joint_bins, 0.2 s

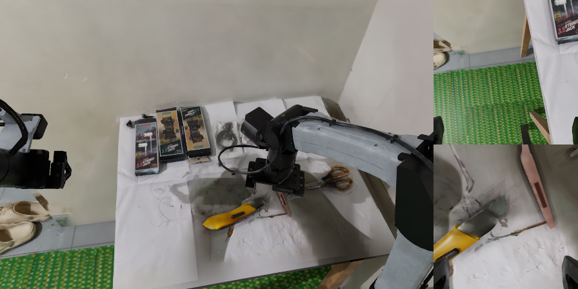R joints 33 104 79 -65 0 51, 274 -128 88, -1 0 -100, -29 -96 1, 85. L joints 13 69 75 -67 7 17, 277 356 246, 50 0 -87, -8 -100 -4, 97. Camera -75 41 742, 61 -6 -79, -9 -100 0

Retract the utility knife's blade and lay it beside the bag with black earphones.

143 137 139 125 128 114 221 128 128 128 128 128 128 254
